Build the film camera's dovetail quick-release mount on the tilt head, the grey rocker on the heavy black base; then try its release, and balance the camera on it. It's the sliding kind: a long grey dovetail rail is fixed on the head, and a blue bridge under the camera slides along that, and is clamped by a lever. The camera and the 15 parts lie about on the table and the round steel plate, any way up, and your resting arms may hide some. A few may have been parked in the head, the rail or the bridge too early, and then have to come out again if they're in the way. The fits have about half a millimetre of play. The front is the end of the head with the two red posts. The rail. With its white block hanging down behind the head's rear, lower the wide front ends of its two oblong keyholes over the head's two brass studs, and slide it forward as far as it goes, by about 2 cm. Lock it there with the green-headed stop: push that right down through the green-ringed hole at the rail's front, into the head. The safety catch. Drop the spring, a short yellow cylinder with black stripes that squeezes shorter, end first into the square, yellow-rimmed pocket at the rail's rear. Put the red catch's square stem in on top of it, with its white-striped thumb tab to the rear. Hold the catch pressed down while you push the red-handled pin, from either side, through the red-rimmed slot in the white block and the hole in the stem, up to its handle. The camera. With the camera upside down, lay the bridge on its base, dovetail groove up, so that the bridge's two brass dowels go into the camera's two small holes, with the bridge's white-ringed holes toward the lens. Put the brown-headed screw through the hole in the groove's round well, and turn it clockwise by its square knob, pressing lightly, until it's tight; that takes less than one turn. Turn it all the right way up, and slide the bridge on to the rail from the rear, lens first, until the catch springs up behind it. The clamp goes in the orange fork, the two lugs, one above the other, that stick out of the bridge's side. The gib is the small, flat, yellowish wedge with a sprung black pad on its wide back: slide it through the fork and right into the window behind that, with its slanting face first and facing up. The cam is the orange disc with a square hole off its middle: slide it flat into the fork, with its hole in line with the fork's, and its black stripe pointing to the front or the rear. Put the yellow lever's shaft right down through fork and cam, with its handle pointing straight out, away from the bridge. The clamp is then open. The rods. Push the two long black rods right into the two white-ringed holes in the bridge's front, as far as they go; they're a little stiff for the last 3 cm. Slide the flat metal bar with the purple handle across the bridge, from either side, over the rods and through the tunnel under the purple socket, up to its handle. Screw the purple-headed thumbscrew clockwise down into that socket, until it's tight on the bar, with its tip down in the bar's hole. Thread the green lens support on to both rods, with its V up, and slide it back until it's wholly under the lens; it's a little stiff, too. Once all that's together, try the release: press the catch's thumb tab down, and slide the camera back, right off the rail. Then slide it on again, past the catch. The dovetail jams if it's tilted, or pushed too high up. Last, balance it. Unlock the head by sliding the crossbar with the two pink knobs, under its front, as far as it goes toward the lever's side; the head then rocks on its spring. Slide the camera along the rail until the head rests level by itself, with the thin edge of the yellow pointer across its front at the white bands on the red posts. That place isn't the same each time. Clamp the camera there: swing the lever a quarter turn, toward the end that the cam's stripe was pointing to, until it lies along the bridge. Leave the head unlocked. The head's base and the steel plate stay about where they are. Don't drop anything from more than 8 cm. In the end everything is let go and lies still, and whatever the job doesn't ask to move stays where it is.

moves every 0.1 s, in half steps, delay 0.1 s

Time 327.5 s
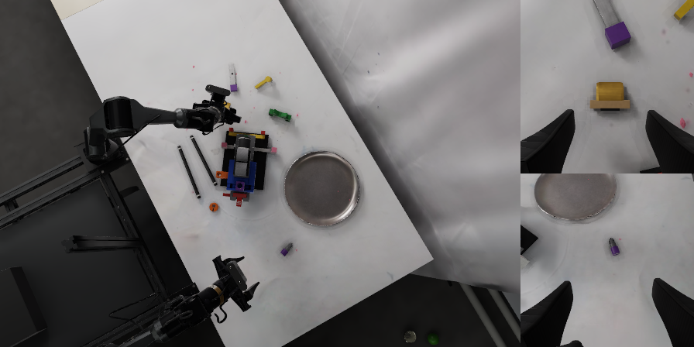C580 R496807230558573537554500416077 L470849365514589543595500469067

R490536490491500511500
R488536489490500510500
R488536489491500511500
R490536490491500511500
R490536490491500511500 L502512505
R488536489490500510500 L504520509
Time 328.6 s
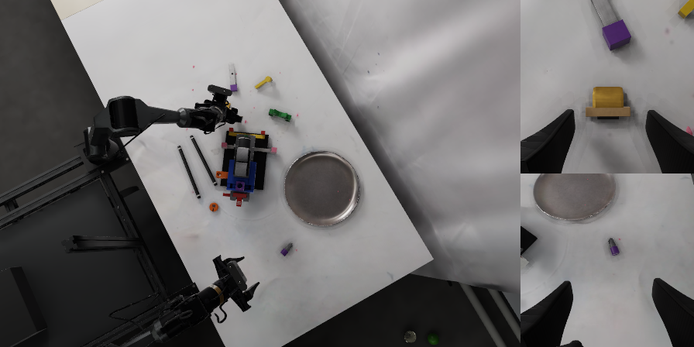C580 R496807230558573537553500415077 L471853367514589543595500469067

R489536491491498511500 L500516512
R490536490491500511500 L500516512
R490536490491500511500 L501512510
R488536489491500511500 L501506507
R488536489491500511500 L500502504
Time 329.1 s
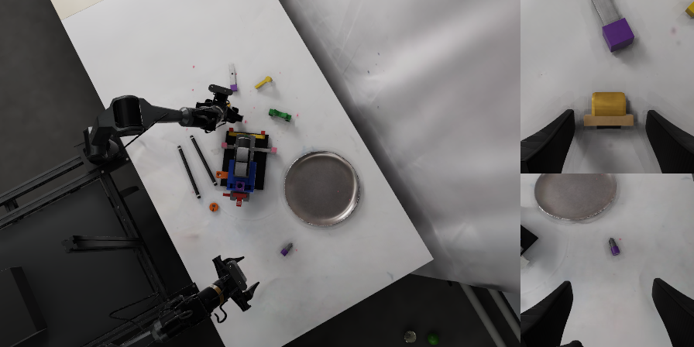C580 R496807230558573537554500416077 L472856368514589543595500469067

R490536490491500511500
R490536490491500511500
R488536489491500511500
R488536489491500511500
R490536490491500511500
R490536490491500511500
R488536489491500511500
R488536489491500511500
R490536490491500511500
R490536490491500511500
R488536489491500511500
R488536489491500511500
R490536490491500511500
R490536490491500511500
R488536489491500511500
R488536489491500511500
R490536490491500511500
R490536490491500511500
R488536489491500511500
R488536489491500511500
R490536490491500511500
R490536490491500511500
R490536490491500511500
R488536489491500511500 L500500500500500500464
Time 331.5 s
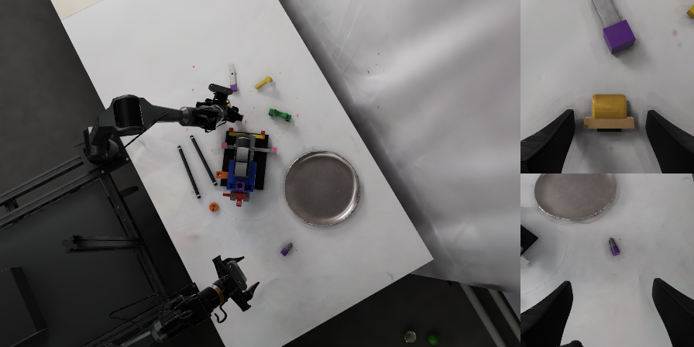C580 R496807230558573537554500416077 L472857369514589543595500469067

R488536489491500511500 L500500500500500500465
R490532490492500510500 L500500500500500500479
R490532490492500510500 L500500500500500500488
R490532492492500510500 L500500500500500500488
R490530492492500510500 L500500500500500500488
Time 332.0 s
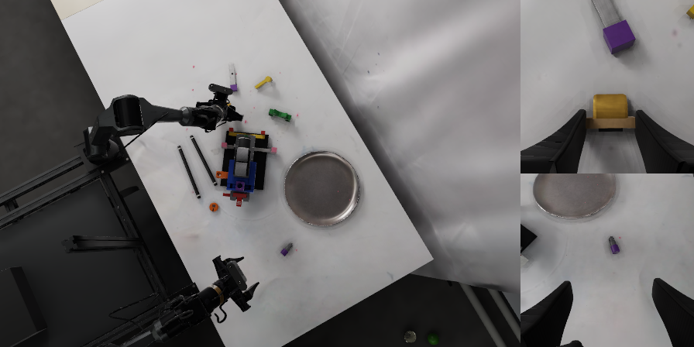C580 R496808230557573537554500416077 L472857369514589543595500469045

R490528492493500508500
R491528491493500508500
R491528491493500508500
R491528491493500508500
R492526493493500508500
R492526493493500508500
R492526493493500508500
R493526492493500508500
R493526492493500508500
R492526493493500508500
R492526493493500508500
R492526493493500508500
R493526492493500508500
R493524492493498508500
R492524493492498507500
R490524492492498507500
R490524492493500508500
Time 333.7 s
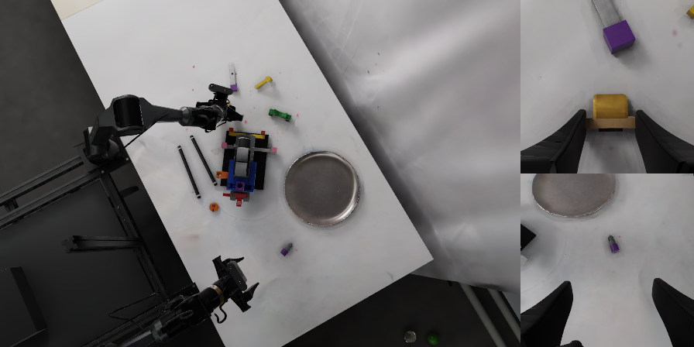C580 R496809229557573536554500416077 L472857369514589543595500469045

R492526493493500508500
R492526493493500508500
R492526493493500508500
R492526493493500508500
R492526493493500508500
R490526492493500508500
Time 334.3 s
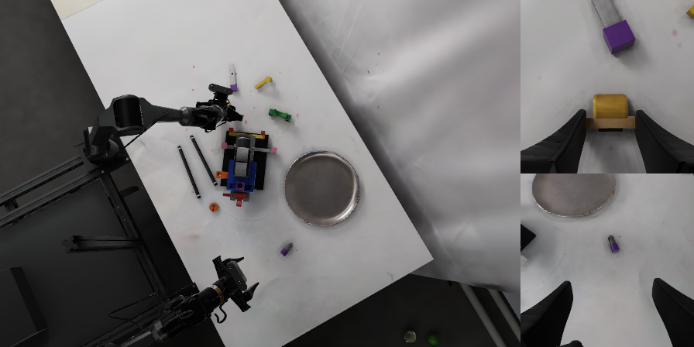C580 R496809229557573536553500415077 L472857369514589543595500469045

R490526492493498508500
R492526493493498508500
R492526493493498508500 L498478499
R492526493493500508500 L498456499
R492526493493500508500 L521432503500500491490
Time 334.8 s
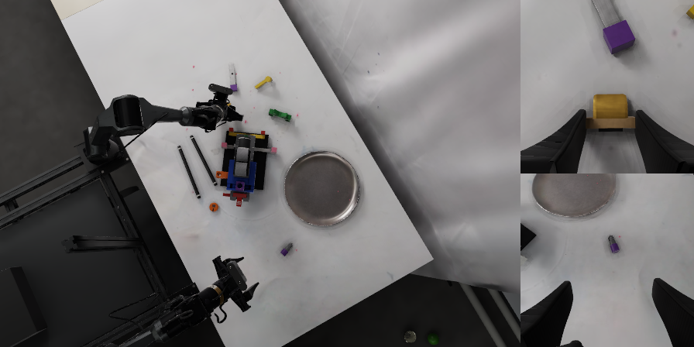C580 R496809230557573536554500416077 L472856369514589543595500469045

R492526493493500508500 L546416507503502481490
R492526493493500508500 L567396503504506472490
R490524492493500508500 L578380495507508467490
R490524492493500508500 L575364476506516464490
R492526493493500508500 L569356458508524465490
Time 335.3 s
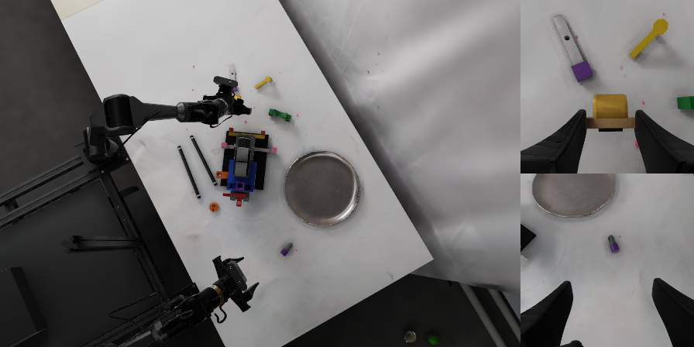C580 R496809229557573536554500416077 L483838370529585544593485466045

R492526493493500508500 L551360428508536470490
R492526493493498508500 L539366405507544474490
R492526493493498508500 L519384380509556480490
R492526493493498508500 L501402363511562483490
R492526493493500508500 L475434351514568492490
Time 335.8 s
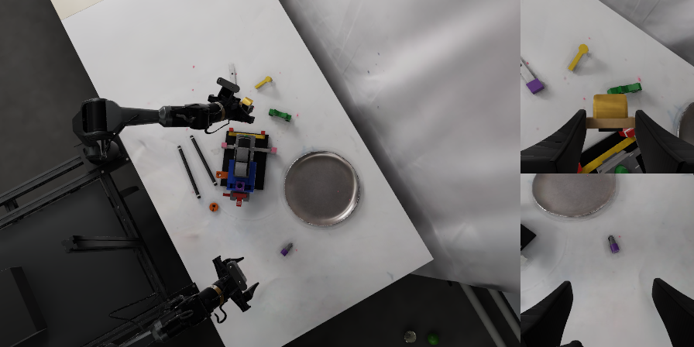C580 R496809229557573536554500416077 L492813355555575537577472443045

R492526493493500508500 L458460349514572496490
R490526492493500508500 L438490351515574502490
R490524492493500508500 L427508356518574505490
R492526493493500508500 L416532371518570508490
R492526493493500508500 L410548381517568510490
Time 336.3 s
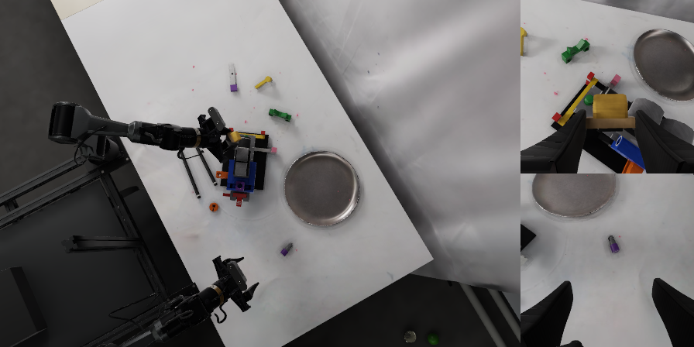C580 R496809229557573536554500416077 L480809326567573514540480411045

R492526493493500508500 L405568399517564514490
R492526493493500508500 L403580412518562517490
R492526493493500508500 L409592433516554520490
R492526493493498508500 L415602451515546522490
R492526493493498508500 L439596473512530523490
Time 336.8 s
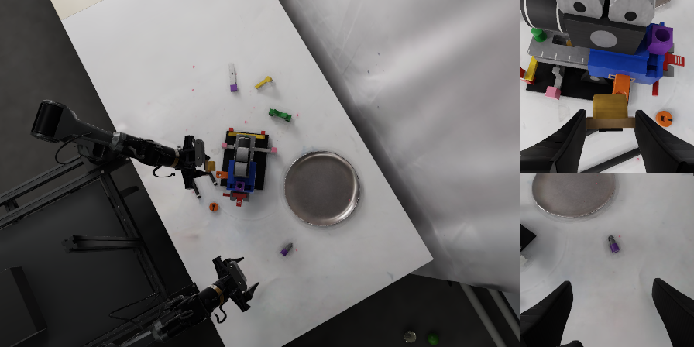C580 R496809229557573536553500415077 L460826309557582497501496400045

R490526492493498508500 L460590489510518524490
R490524492493500508500 L503558495506508517490
R492526493493500508500 L535528494502504508490
R492526493493500508500 L536506493
R492526493493500508500 L524496495
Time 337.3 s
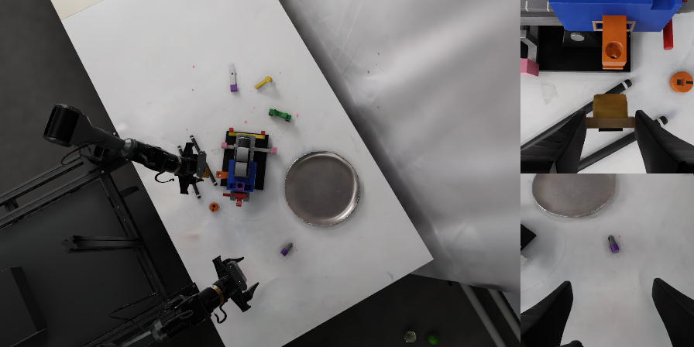C580 R496809229557573536554500416077 L456840307545589497490501400045

R492526493493500508500 L509496496
R492526493493500508500 L505496496
R492526493493500508500 L505496496
R490526492493500508500 L505496496
R490524492493498508500 L505496496
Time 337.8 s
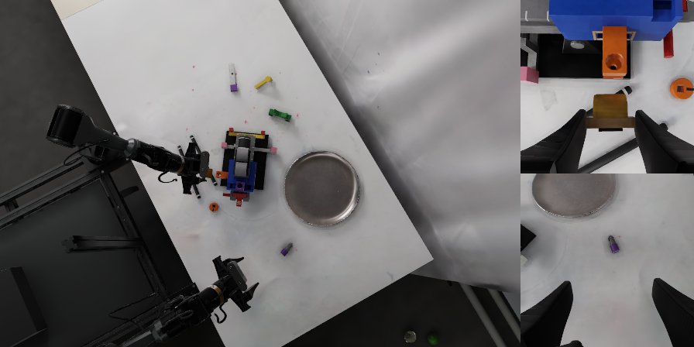C580 R496809229557573536553500415077 L458840307545589497490501400045

R492526493493498508500 L505496496
R492526493493498508500 L505496496
R492526493493500508500 L505498496
R490526492493500508500
R492526493493500508500
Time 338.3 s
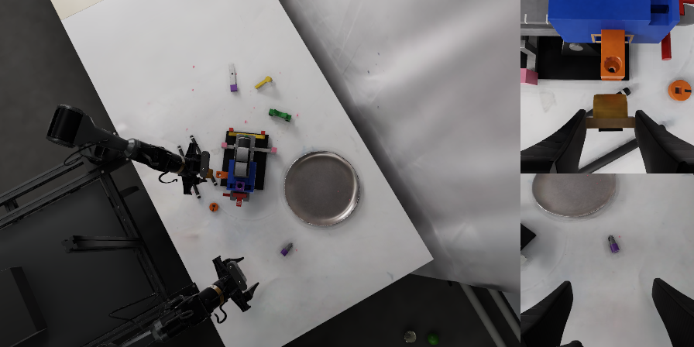C580 R496809229557573536554500416077 L458840307545589496490501400045

R492526493493500508500
R492526493493500508500
R492526493493500508500
R492526493493500508500
R492526493493500508500
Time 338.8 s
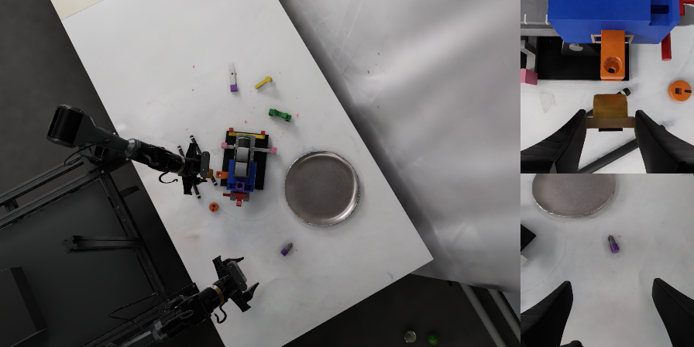C580 R496809229557574536553500416077 L458840307545589496490501400045

R492520493494500506500
R492518493494498506500
R491518495494498506500
R491520495494500506500
R491520495494500506500
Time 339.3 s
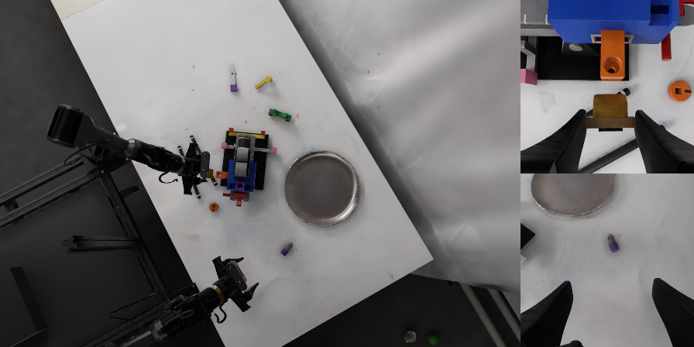C580 R496809229557574536554500416077 L458840307545589496490501400045

R492520493494500506500
R492518493494500506500
R494518494494500506500
R494520494494500506500 L504498500
R492518493494498506500 L510498499
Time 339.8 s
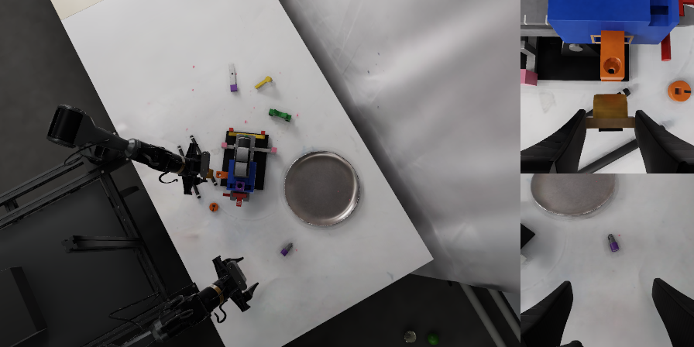C580 R496809229557574536553500415077 L458840307545589496490500400045

R492518493494498506500 L514496499
R492518493496500507500 L514498499
R492518493496500507500 L509500500
R492518493496500507500
R493520496496500507500 L495502504
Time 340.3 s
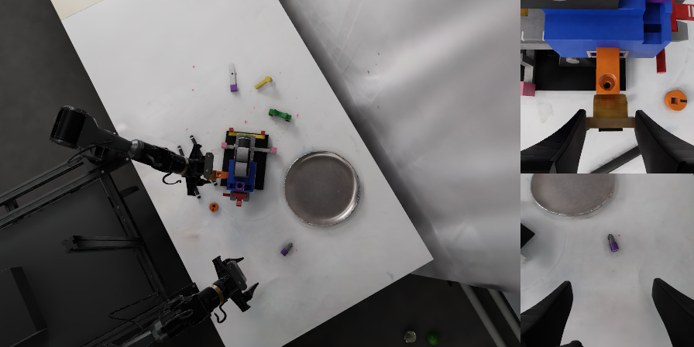C580 R496809229557574536554499416077 L462839305546588495490500401045

R493520496494500506500 L494502506
R492518493496500507500 L494502506
R492518493496500507500 L494502506
R492518493496500507500 L494502506
R493518496494498506500 L494502506
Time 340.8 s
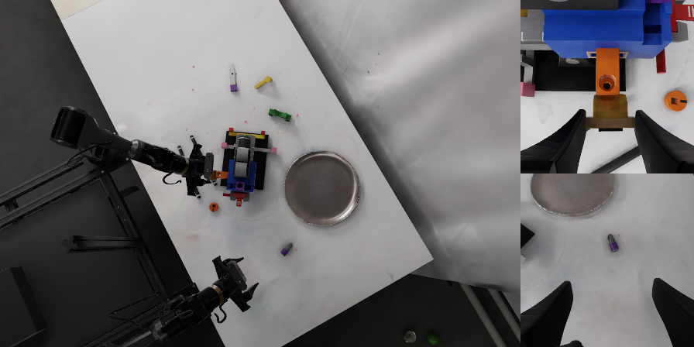C580 R496809229557574536554499416077 L462839305546589495489500401045

R493518496494498506500 L495502504
R491518495496500507500
R492518493496500507500
R492518493496500507500
R491518495494498506500
R493518496494498506500
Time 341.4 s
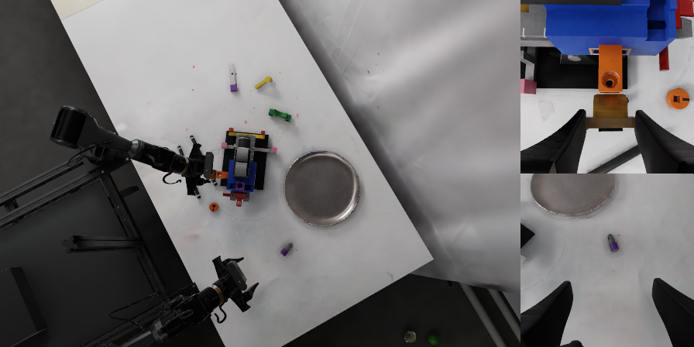C580 R496809229557574536554499416077 L461839306545589496490500401045

R493518496496500507500
R492518493496500507500
R492518493496500507500
R491518495494500506500
R491518495494500506500
R492518493496500507500
R492518493496500507500
R492518493496498507500
R494518494496500507500
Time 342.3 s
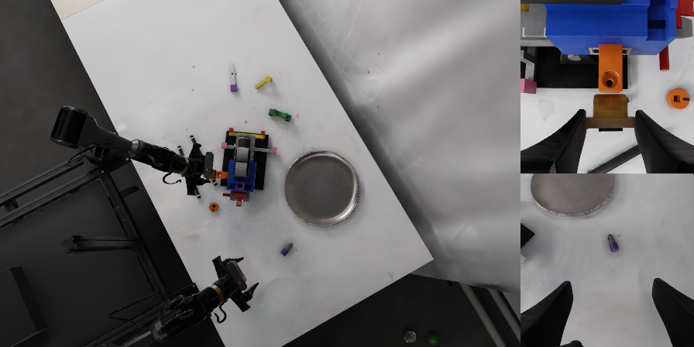C580 R496809229557574536554499416077 L461839306545589496490500401045

R493518496494500506500
R491518495494500506500
R491518495496500507500
R492518493494500506500
R494518494494500506500
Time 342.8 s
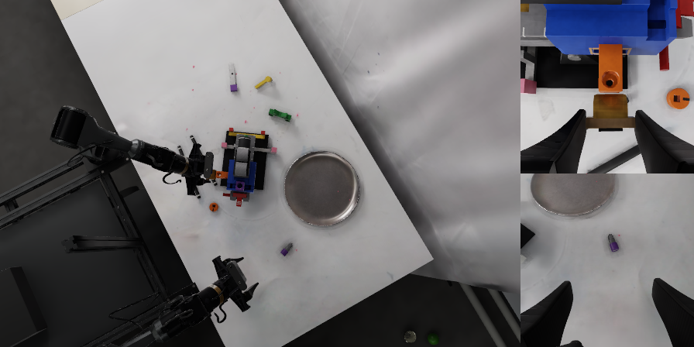C580 R496809229557574536553499416077 L461839306545589496490500401045

R494518494496500507500 L502500501
R492518493496500507500 L504500500
R492518493496498507500 L504500500
R492518493494498506500 L507498499
R493518496494498506500 L510498499
R491518495496500507500 L510500499
R492518493496500507500 L510504499
R492518493496500507500 L507504499
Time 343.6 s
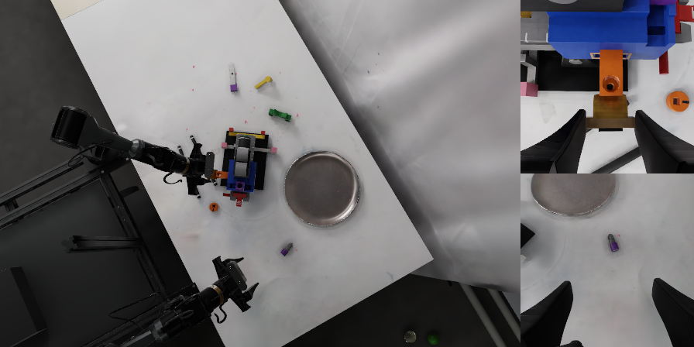C580 R496809229557574536554499416077 L462839306546589496490501401045

R493518496496500507500 L510504499
R493518496494500506500 L510504499
R491518495496500507500 L510504499
R492518493496500507500 L510504499
R492518493494500506500 L511502497
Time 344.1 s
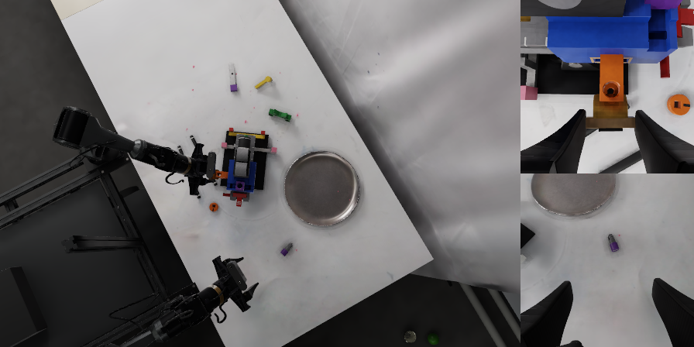C580 R496809229557574536554499416077 L463839306546589496490501401045

R492518493494500506500 L511504497
R491518495496500507500 L513502498
R494518494496500507500 L513502498
R492518493494500506500 L510502499
R491518495496500507500 L507502499
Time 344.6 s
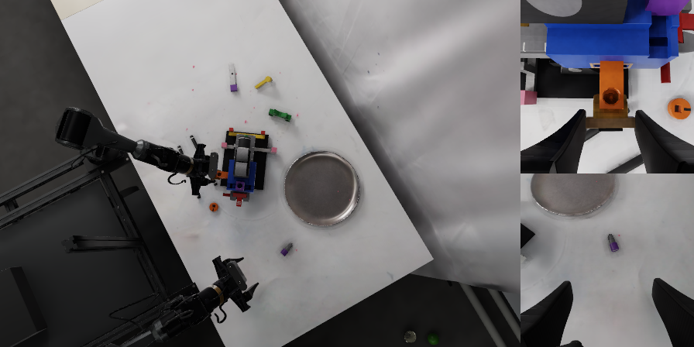C580 R496809229557574536554499416077 L465839306545589496490501400045

R491518495496500507500 L505502498
R494518494494500506500 L505502498
R494518494494500506500 L504502497
R492518493496500507500 L504502497
R491518495496500507500 L504502497
R491518495496498507500 L504502497
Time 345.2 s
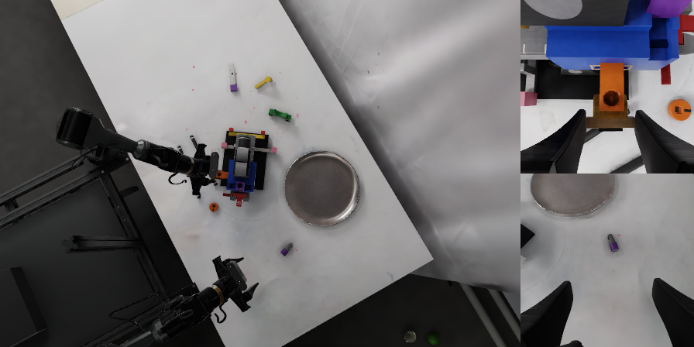C580 R496809229557574536554499416077 L465839306545589496490501400045

R491518495494498506500 L504502497
R491518495494498506500
R494518494496500507500
R494518494496500507500
R491518495496500507500
R491518495494500506500
R491518495496500507500
R494518494496500507500
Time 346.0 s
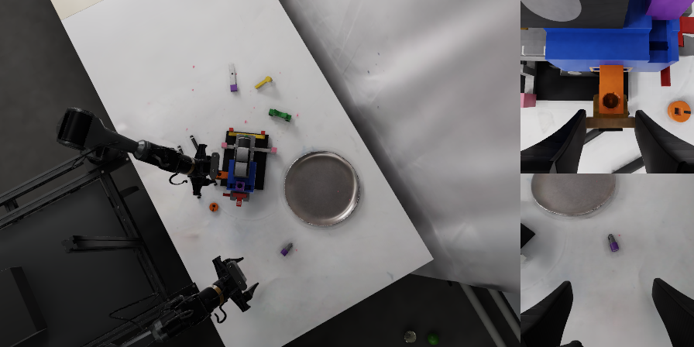C580 R496809229557574536554499416077 L466839306545589496490500400045

R494518494494500506500
R492518493494500506500
R491516495496500507500
R492518493496500507500
R492518493494500506500
R491518495496500507500
R493518496496500507500
R492518493494500506500
R492518493494500506500
R492518493496500507500 L506500501
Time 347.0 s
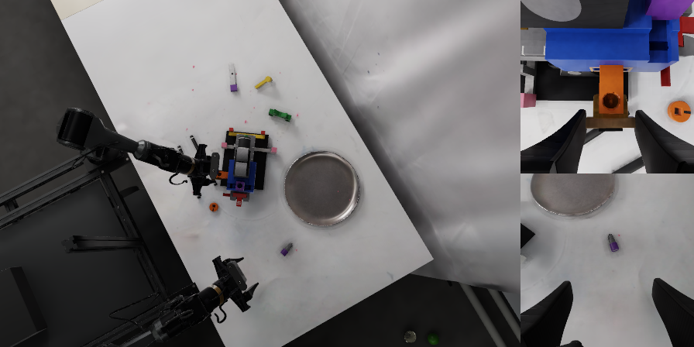C580 R496809229557574536553500416077 L466839306545589496490500400045

R494518494494500506500 L512500500
R491518495494498506500 L517500498
R491518495496500507500 L516500500
R492518493496500507500 L517500503
R494518494496500507500 L515500502
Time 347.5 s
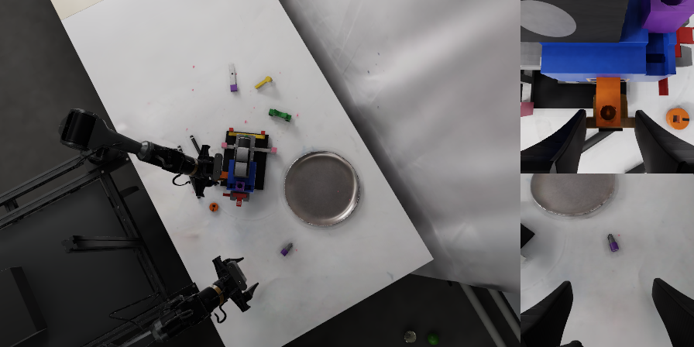C580 R496809229557574536553499415077 L468839305546589495490500401045

R491518495496500507500 L512500502
R491518495494498506500 L510500503
R493518496494498506500 L509500505
R494518494496500507500 L509500505
R492518493496500507500 L507500504
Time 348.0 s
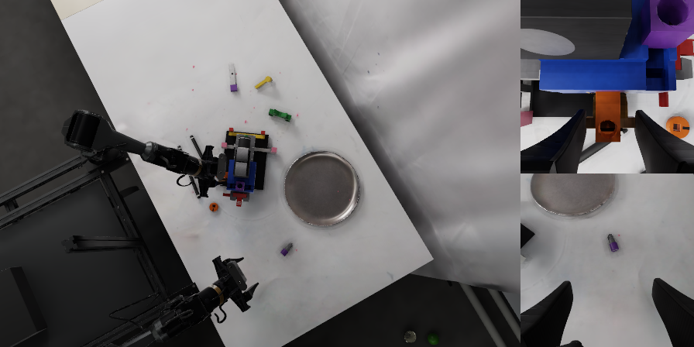C580 R496809229557574536554499416077 L471839304546589495490500401045

R491516495496498507500 L507500504
R491518495496500507500 L510500503
R491518495494500506500 L512500502
R494518494494500506500 L500500500
R494518494496500507500 L500500500500500500490
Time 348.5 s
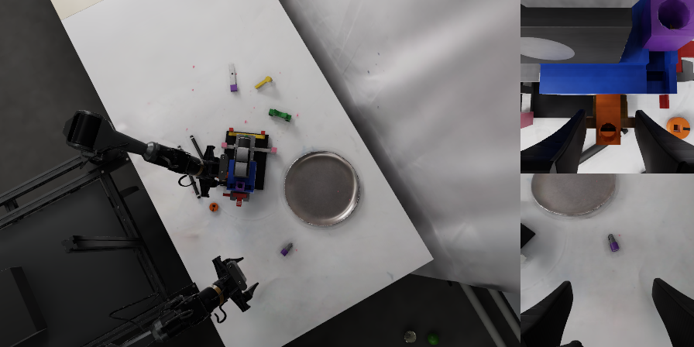C580 R496809229557574536554500416077 L472839304544590496490501401045

R492518493494500506500
R491516495494500506500
R491516495496500507500 L499498502
R492518493496500507500 L496498503500498496490
R494518494496500507500 L498498503
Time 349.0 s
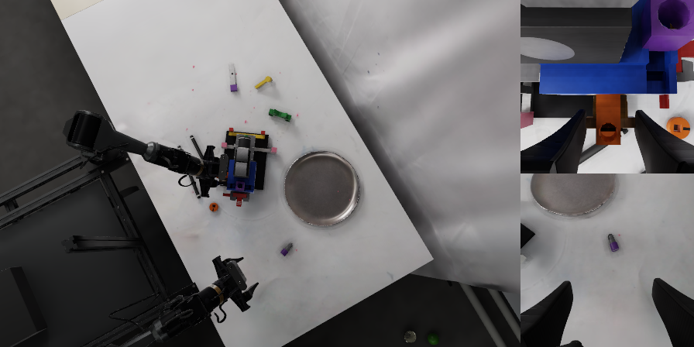C580 R496809229557574536554499416077 L472839304544590496490501401045

R494518494494498506500 L497498505
R494516494495498504500 L496496507
R494516494497500505500 L495496509
R494516494496500507500 L495498509
R494518494496500507500 L496498507
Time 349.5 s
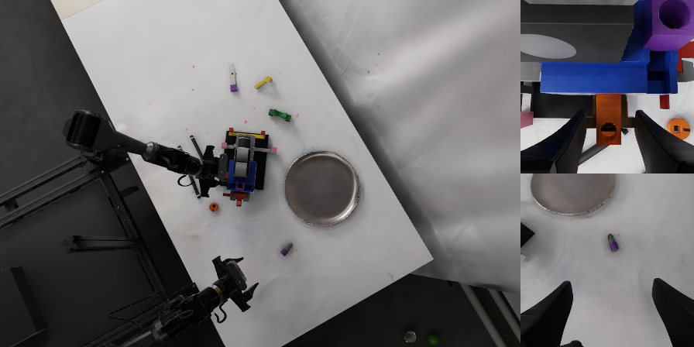C580 R496809229557574536554499416077 L472839305545589496490500400045

R493518496496500507500 L496498507
R493516496497500505500 L496498507
R493516496497500505500 L496496507
R494516494496500507500 L496498507
R494518494496500507500 L496498507
R491518495496500507500 L497496505
R491516495497500505500 L496498507
R493516496494500506500 L496498507
R494518494494500506500 L497496505
R494518494496500507500 L497496505
